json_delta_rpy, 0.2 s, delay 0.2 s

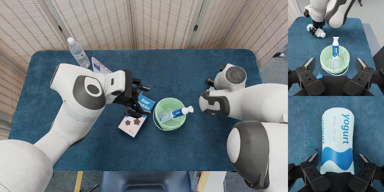R 628 -393 32, 28 -19 -94, -54 -84 1, 82. L 458 -11 282, 3 -76 -65, -100 -4 1, 85. Camera 223 -8 896, 38 2 -92, 1 -100 -2

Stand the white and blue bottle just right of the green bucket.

{"right": {"position": {"x": 1.2, "y": -0.2, "z": -0.3}, "rotation": {"roll": -0.2, "pitch": -0.1, "yaw": -0.1}, "grip": 0.27}}
